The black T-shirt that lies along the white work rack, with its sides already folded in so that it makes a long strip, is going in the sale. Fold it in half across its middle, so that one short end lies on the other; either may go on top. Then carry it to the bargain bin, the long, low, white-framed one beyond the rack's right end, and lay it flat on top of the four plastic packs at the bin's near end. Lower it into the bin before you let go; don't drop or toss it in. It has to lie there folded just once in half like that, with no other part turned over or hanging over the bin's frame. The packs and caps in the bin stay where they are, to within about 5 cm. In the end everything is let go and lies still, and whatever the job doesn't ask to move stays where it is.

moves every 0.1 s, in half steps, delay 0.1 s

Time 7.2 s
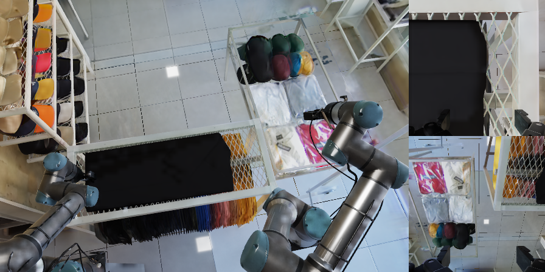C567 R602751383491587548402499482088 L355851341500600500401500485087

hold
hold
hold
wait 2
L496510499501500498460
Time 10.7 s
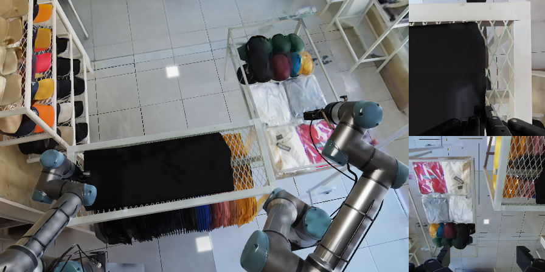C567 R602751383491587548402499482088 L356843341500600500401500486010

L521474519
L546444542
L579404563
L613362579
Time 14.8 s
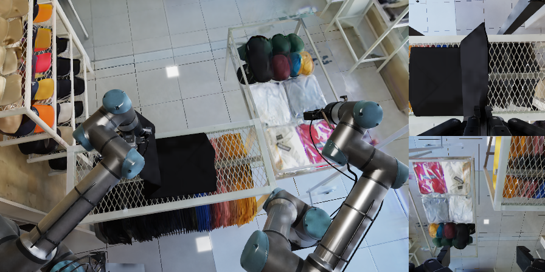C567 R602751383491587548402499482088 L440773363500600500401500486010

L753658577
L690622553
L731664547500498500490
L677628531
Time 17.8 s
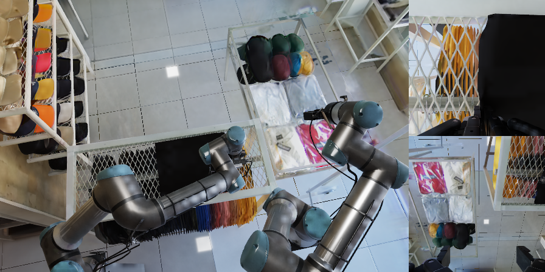C567 R602751383491587548402499482088 L529851369500600500402500483010

L499452502500500500540
L501448503500500500528
L499446502500500500512
L499458502
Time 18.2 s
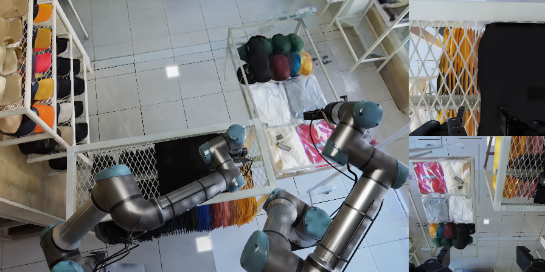C567 R602751383491587548402499482088 L529846369500600500402500483050

L499470502
L499480502
L499488502
L499492502
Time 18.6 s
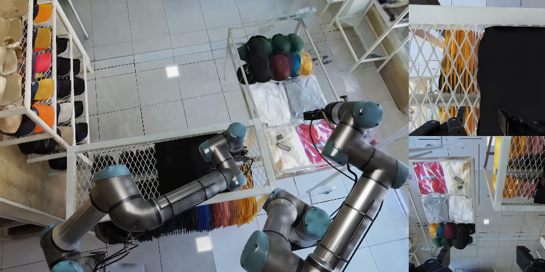C567 R602751383491587548402499482088 L529842369500600500402500483049

L499496502
hold
hold
hold
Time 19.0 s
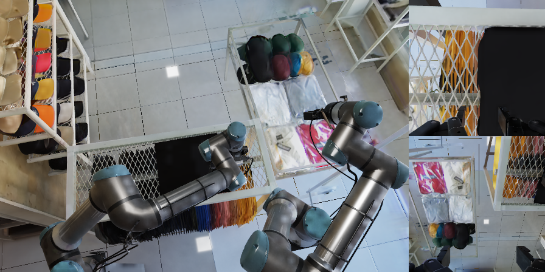C567 R602751383491587548402499482088 L529841369500600500402500483049

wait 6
L489496500
L461472506
L415436514
L360392518
L300358516
L328380510
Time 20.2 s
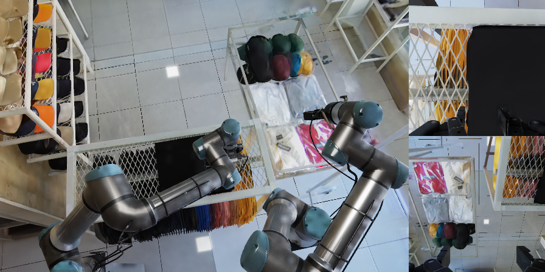C567 R602751383491587548402499482088 L520835370500600500402500483049

L290368499500498500500
L251362484
L294390482
L254384464
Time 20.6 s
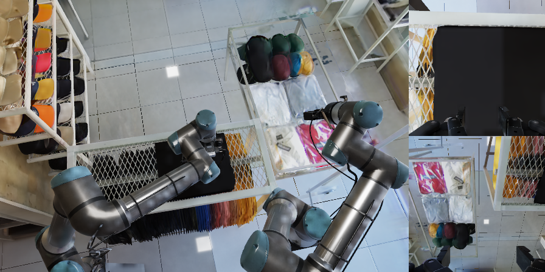C567 R602751383491587548402499482088 L495819371500600500402500482049

L317418467
L278416448
L249420428500498500500
L293438436
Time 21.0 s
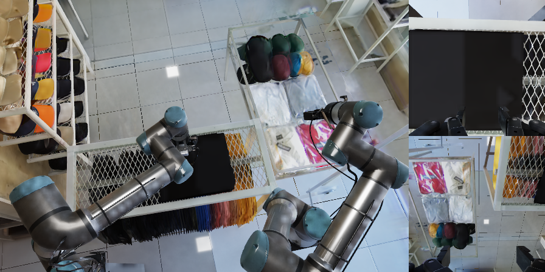C567 R602751383491587548402499482088 L470808367500600500402500482049

L274444418
L277458406
L280468399
L300480402
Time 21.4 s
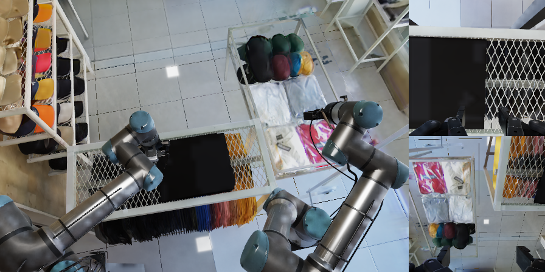C567 R602751383491587548402499482088 L439800356500600500402500481050

L346490421
L399496445
L440498466
L469498481
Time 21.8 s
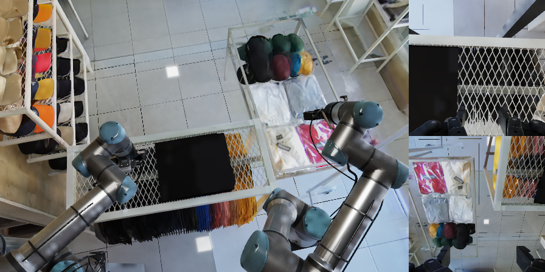C567 R602751383491587548402499482088 L422799348500600500402500481050

L485498490
L493498495
L496498499
hold
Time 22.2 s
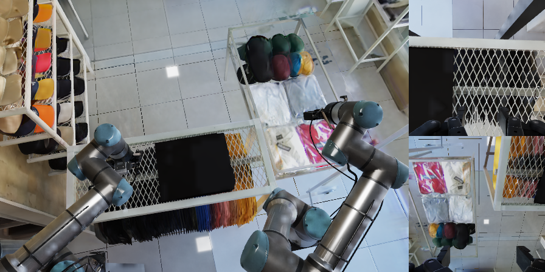C567 R602751383491587548402499482088 L420799346500600500402500481050

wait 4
R496508505
R485528516494500504500
R467560534488500508500
R439602551478500513500
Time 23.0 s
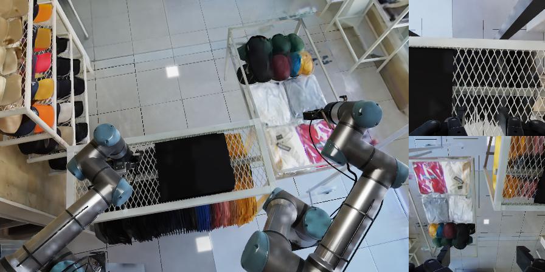C567 R602752383490588547402499482088 L419798346500600500402500481050

R406646564468500515500
R366690568462502515500
R385658552468502511500
R354688539465502508500
